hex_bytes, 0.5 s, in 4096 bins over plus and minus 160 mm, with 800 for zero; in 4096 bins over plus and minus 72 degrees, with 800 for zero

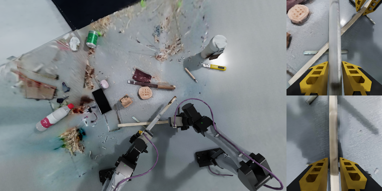R 215 885 -63, -45 89 -7, -8 4 100, 21. L 10 837 -140, 37 82 45, 76 1 -65, 26. Camera 913, 1 99 11, 100 -1 0

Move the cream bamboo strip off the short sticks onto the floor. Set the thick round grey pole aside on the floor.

321A055287AB816863FFF5EE75265F6E27F29CAFFF
